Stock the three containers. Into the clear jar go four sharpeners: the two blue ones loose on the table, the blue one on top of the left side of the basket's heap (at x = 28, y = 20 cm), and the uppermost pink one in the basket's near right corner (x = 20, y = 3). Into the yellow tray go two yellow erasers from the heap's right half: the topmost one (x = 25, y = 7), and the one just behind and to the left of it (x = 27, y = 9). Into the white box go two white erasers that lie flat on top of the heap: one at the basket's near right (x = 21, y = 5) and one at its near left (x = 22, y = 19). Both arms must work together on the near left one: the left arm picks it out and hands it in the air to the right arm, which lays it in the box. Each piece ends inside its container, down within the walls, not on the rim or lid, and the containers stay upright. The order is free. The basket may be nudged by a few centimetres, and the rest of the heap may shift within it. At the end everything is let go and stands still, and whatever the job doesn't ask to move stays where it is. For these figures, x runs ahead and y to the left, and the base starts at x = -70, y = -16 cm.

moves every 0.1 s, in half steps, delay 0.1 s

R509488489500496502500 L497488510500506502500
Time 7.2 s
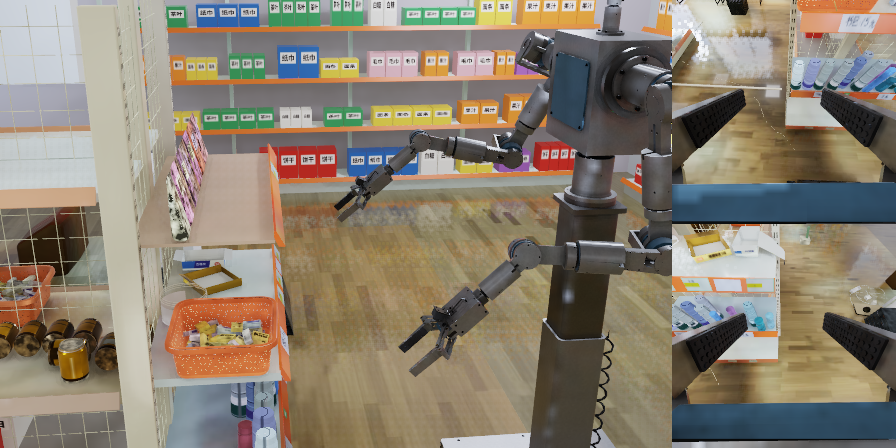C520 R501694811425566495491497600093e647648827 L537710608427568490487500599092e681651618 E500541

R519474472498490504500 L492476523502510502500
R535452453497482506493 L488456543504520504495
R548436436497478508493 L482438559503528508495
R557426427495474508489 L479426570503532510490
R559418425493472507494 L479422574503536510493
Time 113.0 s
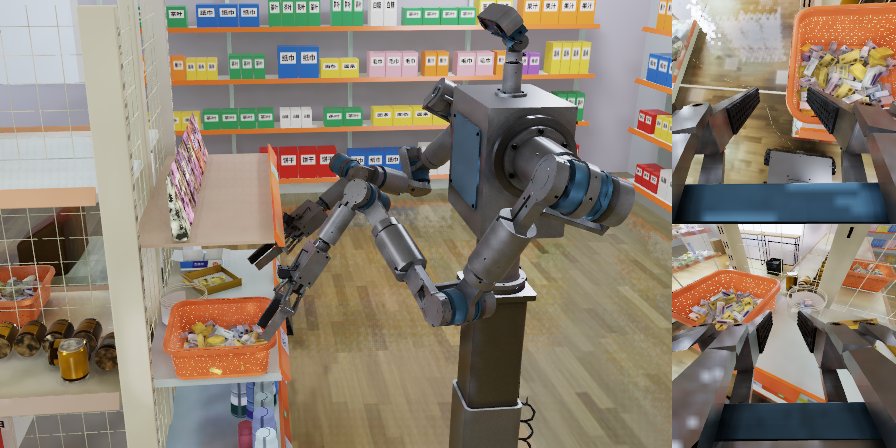C520 R449682688426552458450499587034e566658782 L461687603444580481480510598062e552655570 E500541

B500481500
B500481500
B500481500
B500481500
B500481500
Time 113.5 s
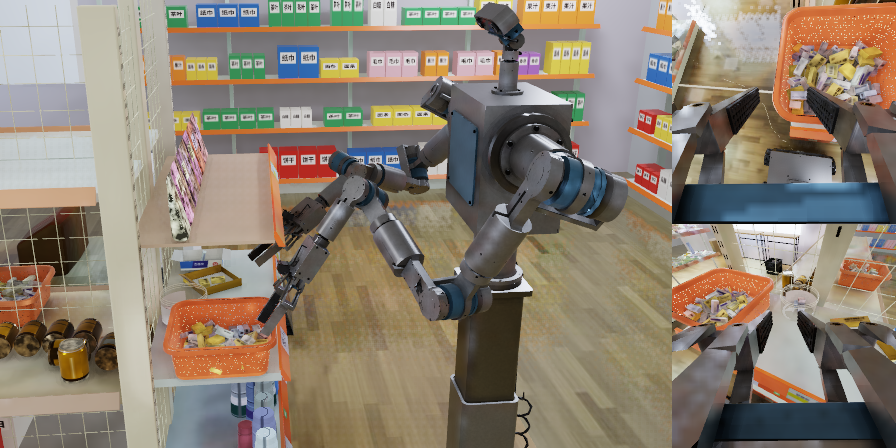C520 R448682694426552458450499587034e565658787 L460687609444580481480510598062e551655576 E500541

B500481500
B500486500
B500491500
hold
hold
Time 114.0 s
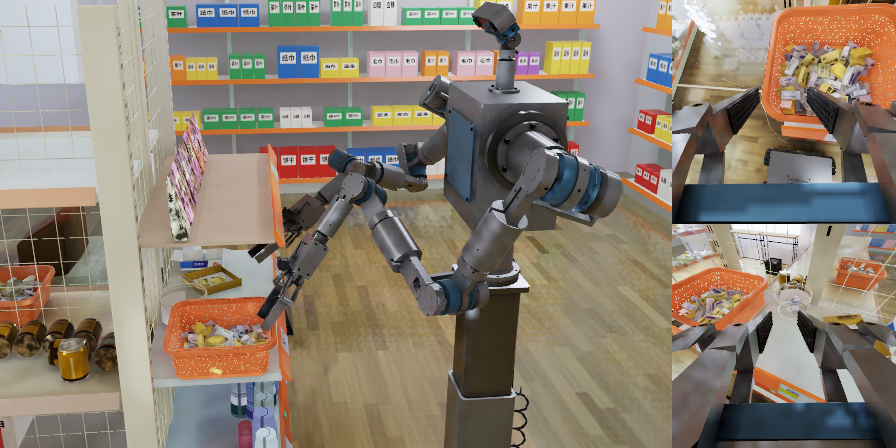C520 R448682698426552458450499587034e565658792 L460687613444580481480510598062e550655580 E500541

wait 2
L493510509500498500494
L484518519500498498494
L478530520503500490493e470476497
L478542518507500485500e459470490
L481536506505500486500
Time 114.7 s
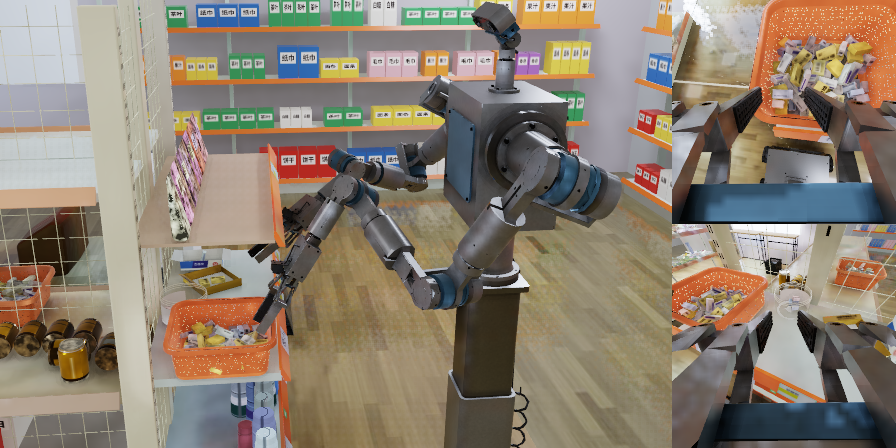C520 R448682698426552458450499587034e565658792 L456693618449584482480509598055e547652581 E500541

L490526501503500488500
L496514500503500492500e481486488
Le485492487
hold
hold
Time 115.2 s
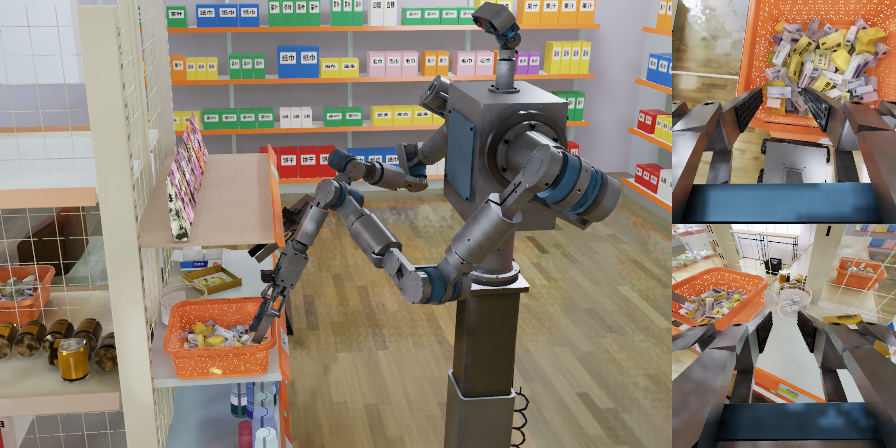C520 R448682698426552458450499587034e565658792 L455697617455588484480508598055e542649578 E500541

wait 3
L494510495
L491520489500504500500
L491526487e491504463
L489528487502504500500e490502461
L491524491
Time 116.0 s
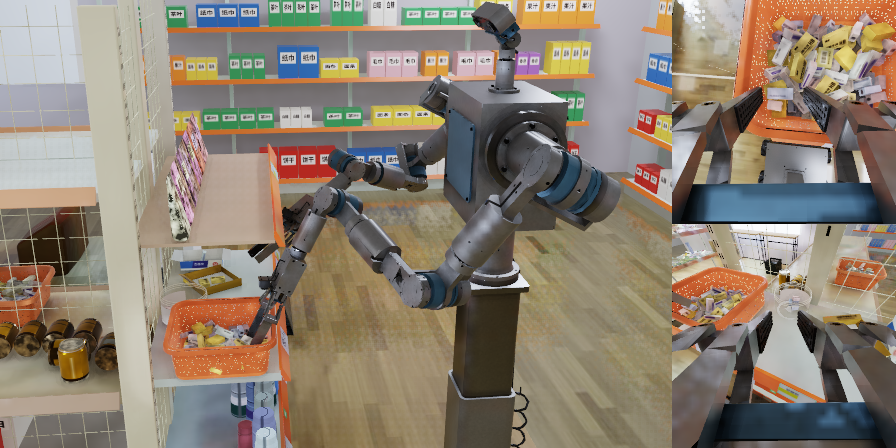C520 R448682698426552458450499587034e565658792 L453702615454588485483507598055e542649575 E500541

L495524493
L496522498500500498500
L496520498e491492491
L496510500e491492491
hold
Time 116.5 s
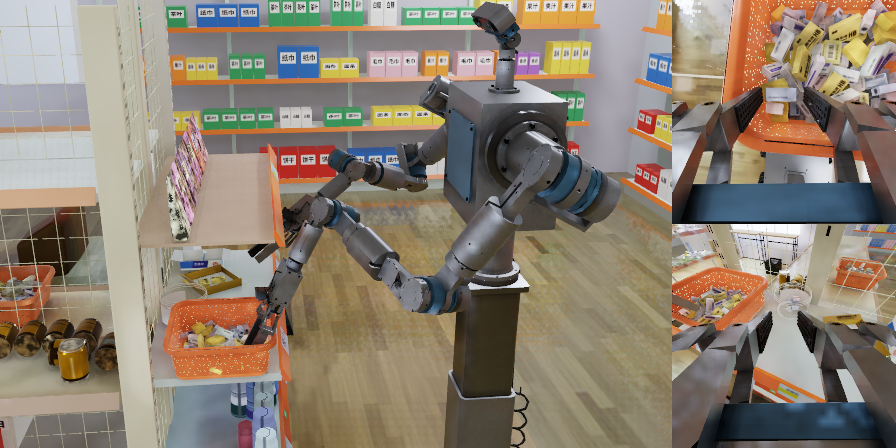C520 R448682698426552458450499587034e565658792 L451706615454588486483507598055e541649571 E500541

L500500500500500498495
L500500500500500498495
L500500498500500500490
L500500500500500500490
L500502500500500500490
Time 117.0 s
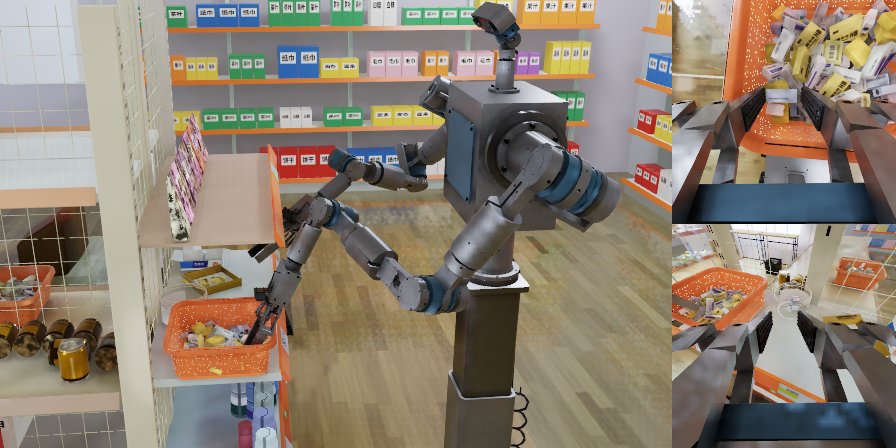C520 R448682698426552458450499587034e565658792 L451706615455588486484507598042e540649571 E500541

L500500500500500500490
L500500498500500500490
L500500500500500500490
L500502500500500500505
hold
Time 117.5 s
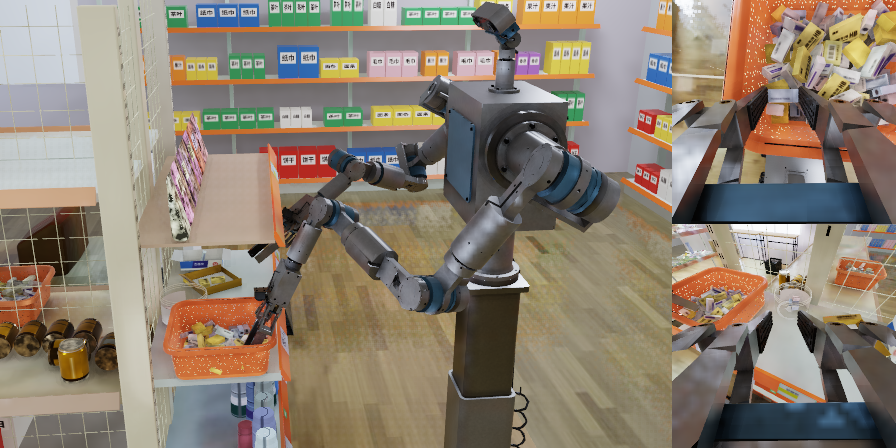C520 R448682698426552458450499587034e565658792 L451706615455588486484507598041e540649571 E500541

L504486500
L508472503500500502500
L514460505497500506500
L520452506497500510500
L525444508497500512500
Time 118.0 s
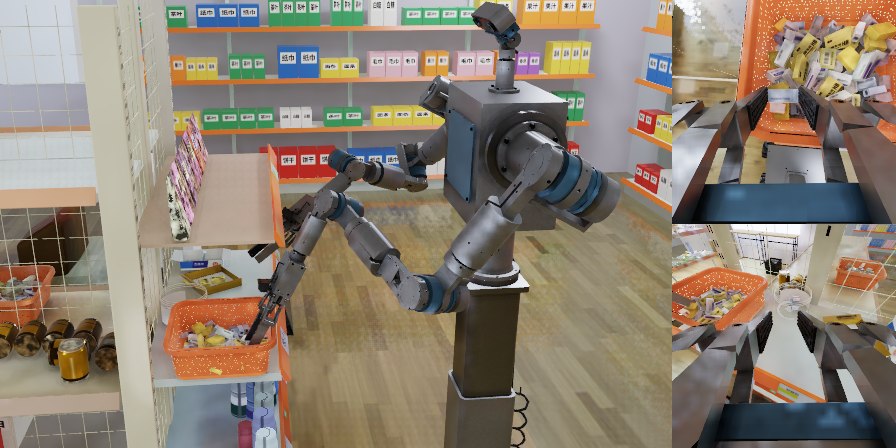C520 R448682698426552458450499587034e565658792 L454698615451586485483507598041e540649571 E500541

L531442509495500512500
L526456506497500510500
L516472505499500506500
L508488503
hold
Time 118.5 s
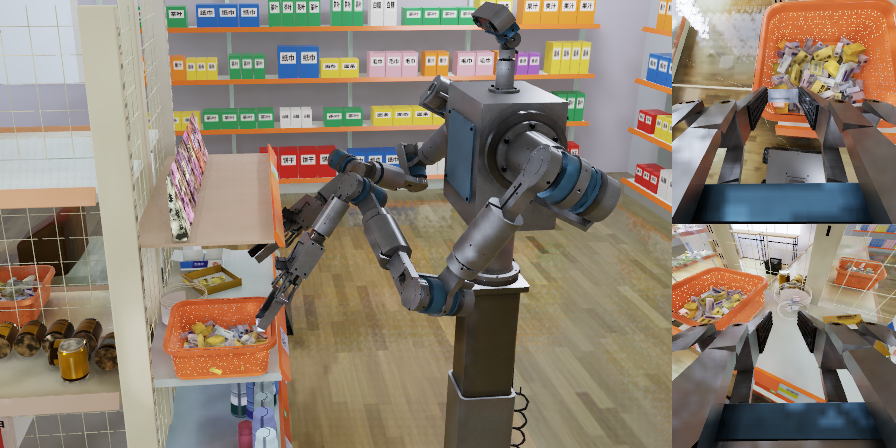C520 R448682698426552458450499587034e564658791 L459688617445582483483509598041e542650572 E500541

hold
hold
R502498482500502500500 L498500504508498503500
R503496464498506502500 L495498510516496505500
R506490430495512506500 L490498517529494511500
R509488404495516508500 L488498521541494514500
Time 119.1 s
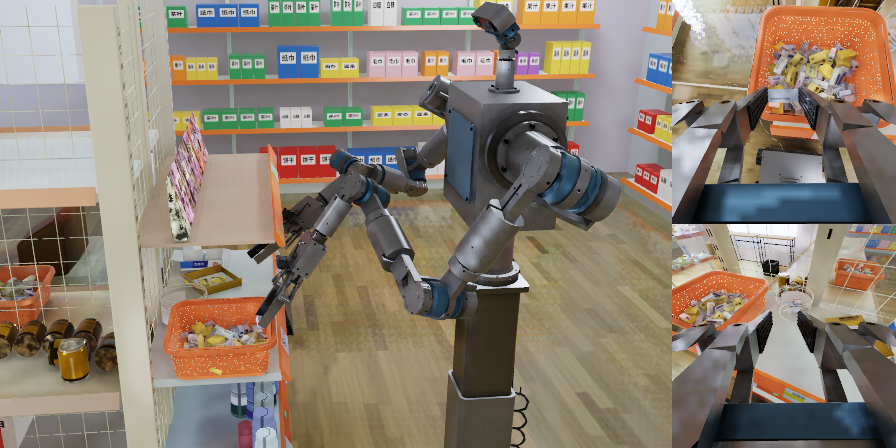C520 R448681691423550461455500589034e565663780 L458687620441581492480495598041e546654569 E500541

R513486383495516508500 L488498521549496511500
R513484377495518510500 L488498521556496507500
R515484375495520510500e536534329 L490500521558498503500e568546456
R515484377495518508500e544518331 L490500521556498501500e568540456
R514486391493514505500 L488498523556500499500
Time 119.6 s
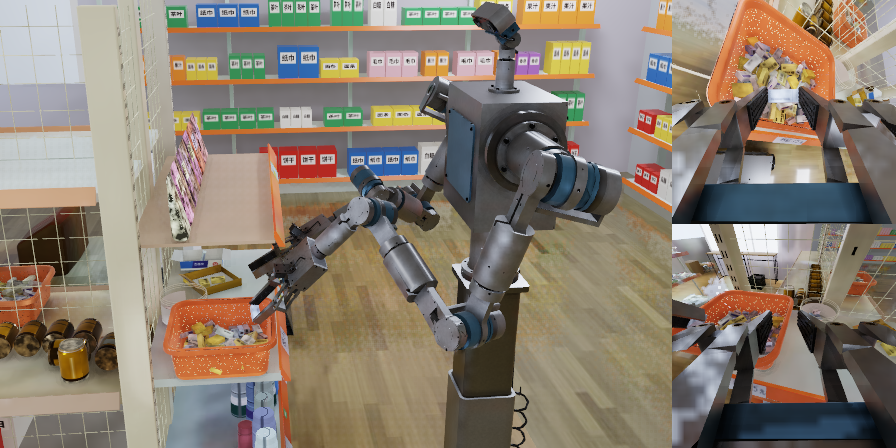C520 R451678660414543474471501596034e568673745 L454686626436571529479447582041e559664558 E500541

R512486411495512508500 L488496521556500499500
R510488437497508506500 L490496523555500493500
R506492456498506504500 L488496525555500487500
R502496480 L483492529552498479500
Re486500503 L481492530551496473500
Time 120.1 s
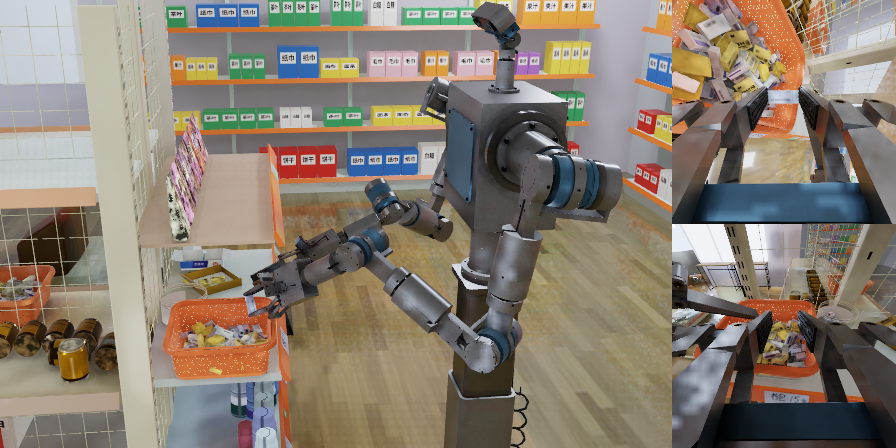C520 R453677646410539480479502598034e573672725 L451685633442553562470416545041e569668551 E500541

Re481500510 L477484534549494474500
L479486536548492476500
L481486530542492482500
L486490525536492485500
L490494517525494490500
